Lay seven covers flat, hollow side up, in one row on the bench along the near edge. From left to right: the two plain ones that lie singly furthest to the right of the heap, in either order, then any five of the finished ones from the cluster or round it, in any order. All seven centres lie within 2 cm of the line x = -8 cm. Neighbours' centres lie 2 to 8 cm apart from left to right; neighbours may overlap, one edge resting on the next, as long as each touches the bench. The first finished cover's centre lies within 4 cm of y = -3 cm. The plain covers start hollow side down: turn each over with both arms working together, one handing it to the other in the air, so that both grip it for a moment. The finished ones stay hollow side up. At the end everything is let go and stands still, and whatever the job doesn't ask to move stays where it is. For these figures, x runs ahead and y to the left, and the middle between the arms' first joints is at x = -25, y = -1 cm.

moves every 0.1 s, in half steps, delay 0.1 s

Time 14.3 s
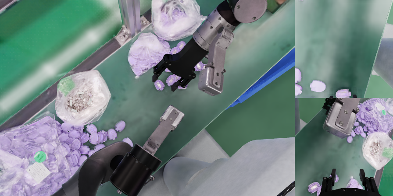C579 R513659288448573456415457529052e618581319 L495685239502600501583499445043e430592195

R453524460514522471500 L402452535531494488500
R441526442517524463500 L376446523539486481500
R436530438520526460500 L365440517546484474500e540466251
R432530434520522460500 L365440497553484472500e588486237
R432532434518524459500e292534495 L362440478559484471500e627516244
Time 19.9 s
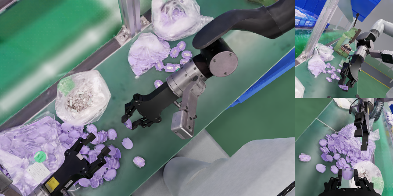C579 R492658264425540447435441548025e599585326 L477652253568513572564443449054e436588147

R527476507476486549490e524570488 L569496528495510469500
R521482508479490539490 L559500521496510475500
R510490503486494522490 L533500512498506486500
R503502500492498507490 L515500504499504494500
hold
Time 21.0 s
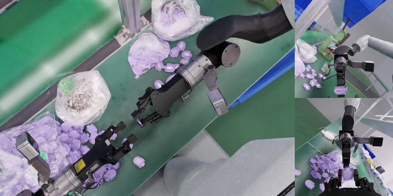C579 R497651264424500435454429554025e603598324 L492652259576500566546429447049e431596160

L531506535
L535504531
L531500523
L518498513
L508498506
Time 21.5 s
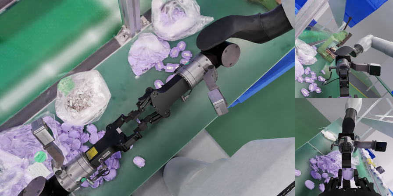C579 R497651264424500435454429554025e603598324 L497653266575500566546429447048e430598166

L503500502500500500476
L502500501500500500475
L500500500500500500484
L500500500500500500491
L500500500500500500491
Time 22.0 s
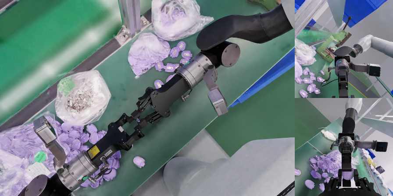C579 R497651265424500435454429554025e603598324 L498653266576500566546429447034e430598167

L500500500500500500491
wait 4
R500500500500500500514
R500500500500500500514
R500500500500500500510
hold
R507500508 L493500492
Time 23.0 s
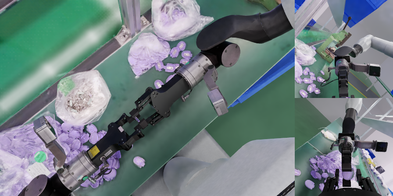C579 R497651265424500435454429554037e604598324 L498653266576500566546429447034e430598167

R513500512 L487500488
R535506533508500493500 L476508475497504510490
R552512551514500488500 L472516464493508520490
R558516566525502476515 L485526469489514539490
R560520570532502467515 L505536474484520555490
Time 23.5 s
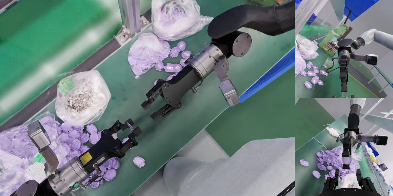C579 R508654272426514434445430546043e614592320 L495657260579516560553434447034e430594163

R561516575536502465509e593462452 L515534476482524561490
R563516576540500463500e588478445 L518536476480526565490
R563514576540500463500 L519536477481528566490e493482522
R561514575540500463500 L524536478482530564490e487488548
R561514575539500464500 L525534479481528563490
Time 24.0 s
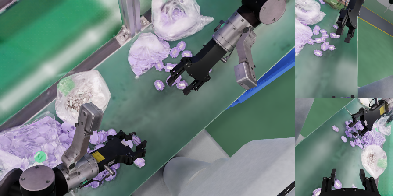C579 R526662290442562446420444522052e632585310 L498670253563570534573462443034e430587169

R561514575537500463500 L527536477480530565490
R564516575539500461500 L527536477480532565490
R564516572540500463500 L528536476480532565490
R564518572539500461500 L527536477483530557490
R563520569539498461500 L527536480483528550490
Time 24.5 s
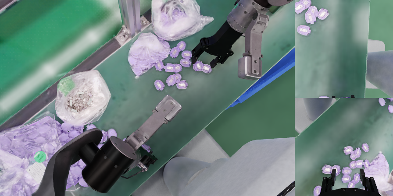C579 R543667308468590471405469508052e637585306 L501680247520598508573491432034e429585197

R560530567537498463500 L516534489489518532490
R559538561535498463500 L509532494496512515490e541472575
R546540542523498472500 L501530496498502506490e527468545
R531542523513500482500 L493526500
R517532510507502490500 L494518501499500502514
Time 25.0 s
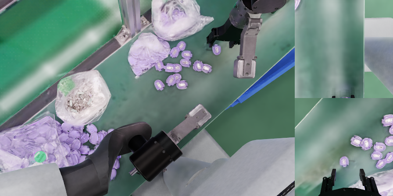C579 R557676324499600500400499501052e633584310 L504688245500600501566501425033e439583222

R507520500 L500510497498500499511e513478517
R503508500 L498504499500502500507e511474516
R503504502 L492500501
hold
hold
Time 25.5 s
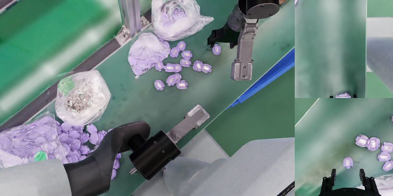C579 R558679324500600501400500502052e631584311 L504689245501600501566500425043e441580223

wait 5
R500506500500500500486 L500492500
R499512502500500500486 L500484500
R498532503498498499491 L494472505501498498500
R495548504 L484464511504496498500e496450482
R499548502 L441456519516490489500e456446408
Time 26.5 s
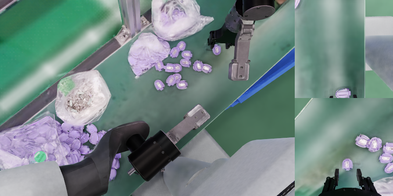C579 R557685325500600501400500501038e629584313 L503685246501600501566500425043e438577213

R502540501 L399452525527486483500
R503524500 L367448516536476475500
R501514498 L358442507544472468500
R500506500500500500477 L362446485545468466500e529560181
R500504500500500500477 L377452468545468466500e589614205
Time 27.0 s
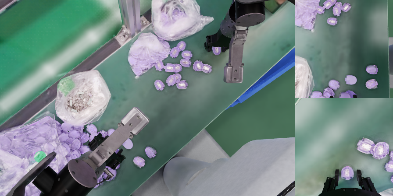C579 R556690325500600500400500500030e625584315 L473671249520591536576508436043e435575166

R504502498500500500486 L391460456547468463500e638632253
R504502498500500500491 L388464450549468464500e651608323
R504502498500500500491 L392464450548468466500
R504502498500500500491 L389468448545470469500
L402474455537474473500e536496475
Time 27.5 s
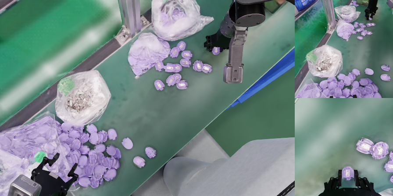C579 R556690325499600501400499500025e625584315 L450661240533561572589505455043e458595123

L415480460531478478500e502474494
L454496471516490489500
L479506482504494495500
L495498496
Le492486504
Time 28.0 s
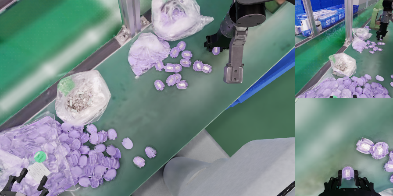C579 R556690325499600501400499500025e626584315 L436657233530542586595500467043e462594120

Le492486504
hold
hold
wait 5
R501494498
R501486498
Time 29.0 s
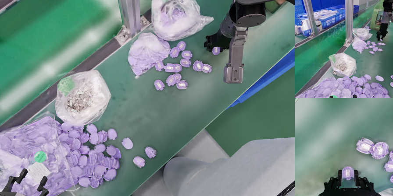C579 R557690325500600501400500500025e626584315 L436657233530542586595500468043e461592121

R489472484497506500490
R473458473495510506490
R447468441494520511490
R433484413493532512490
R425490390489532512490
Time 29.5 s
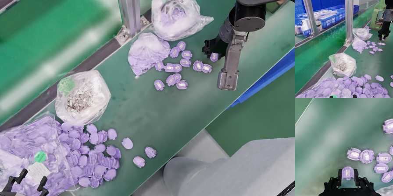C579 R552686315496600497401497515025e625584315 L436657233530542586595500468043e461592121

R425492383488532509490
R424494384492532504490
R425496383494532501490e401548539
R424494381496530499490e387572531
R425496373494530498490
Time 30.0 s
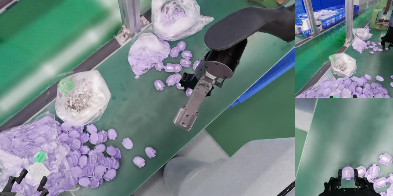C579 R532685284491599493414496552025e604590324 L436657233530542586595500468043e461592121

R424496377501532496490
R452496420498516499490
R442494430510528493490e316450493
R435494420514532488490e293464471
R430494406517536483490e272464446
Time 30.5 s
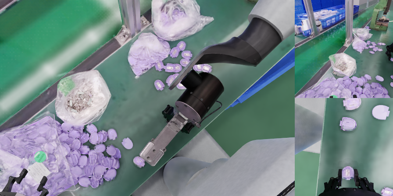C579 R520685263492599489425501566025e575595325 L436657233530542586595500468043e461592121

R444498424521530481490e290454437
R458502446524524481490e316444433
R473512470523516485490e360448441
R482522491518506493490e411460456
R488520503507498500490
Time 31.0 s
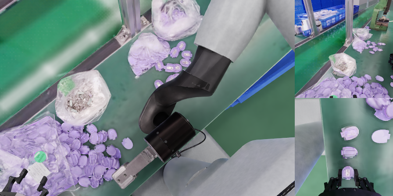C579 R514687252501600498435502576025e549589318 L436657233530542586595500468043e461592121

R494516505
R493506500500500503514e483476490
R497500498499500502511e481466489
R494496505503498502507
R493496502
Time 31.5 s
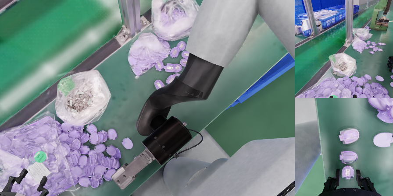C579 R514690253501600500434501575034e544585315 L436657233530542586595500468043e461592121

R493496500
R493496500
R496496499
R496498499
hold
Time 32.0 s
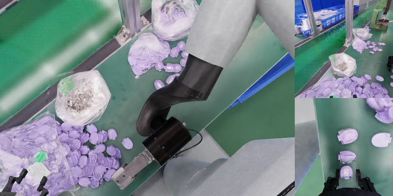C579 R513690253500600501434500575035e543584315 L436657233530542586595500468043e461592121

hold
R500492500
R500486500
R510476517500486500518
R521472533500472500518e526450515
R541478565500442500511e549414518
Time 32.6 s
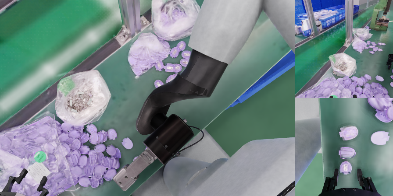C579 R515686255500600499427500568050e546578316 L436657233530542586595500468043e461592121

R559484598503414500500
R583486626504394498500e575354496
R601482649506376495500e593348489
R620478668509360492500e655402520
R634476682512350491500e736480548
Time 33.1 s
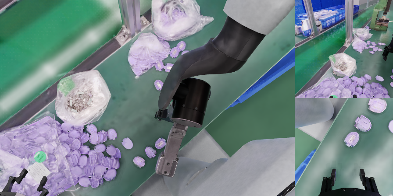C579 R521684270494600497402495519052e558561318 L436657233530542586595500468043e461592121

R646478693514342491500e795540549
R657480711519330491500e823574525
R657486715525340493500e800586498
R654494719532354494500e765588475
R627500681533398492500e697578469
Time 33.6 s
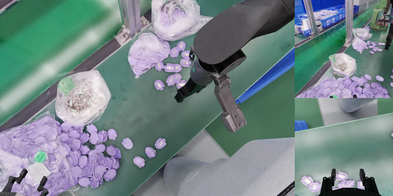C579 R534679289494599488420488442052e593563323 L436657233530542586595500468043e461592121

R597504631527438490500e634564470
R548502566512478494500e567538480
R510502510
hold
R503502500
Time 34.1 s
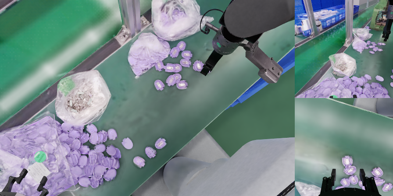C579 R548679309500600501446500416052e616573320 L436657233529542586595500468043e461592121

hold
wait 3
R500508500500496500486
R498514499500492500486
R498532499500482500491
R498548499500474500500e493542510
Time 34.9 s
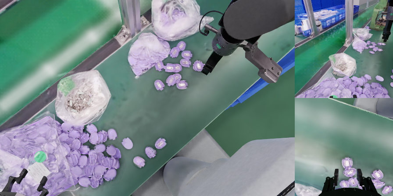C579 R548682309499600501452500412039e615574321 L436657233529542586595500468043e461592121

R502548497500480497500e497550508
R504544491498490499500
R502528494
R501514496
R500506500500500500477e510520497
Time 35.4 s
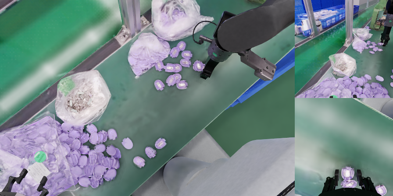C579 R548690309500600501461500408038e613581322 L436657233529542586595500468043e461592121

R502504501500500500477e514522495
R503502500500502500486
R503502500500500500491
R502502501500500500491
R502500501500500500491
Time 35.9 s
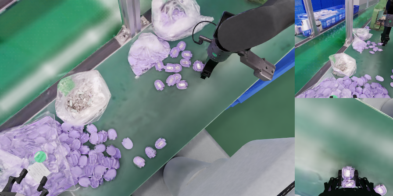C579 R548690309499600500461500408025e615583321 L436657233529542586595500468043e461592121

hold
R506500499
R510498497
R512490494
R512482494
R495472486498514503490
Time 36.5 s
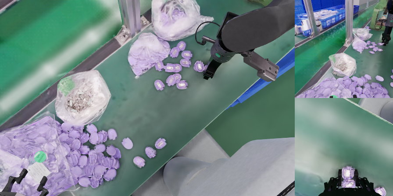C579 R550689308500600500461500408025e617583320 L436657233529542586595500468043e461592121

R481464476495530506490
R461474451491558508490
R450486430487584510490
R447494416486592505490e472528514
R448498409484594501490e456538519
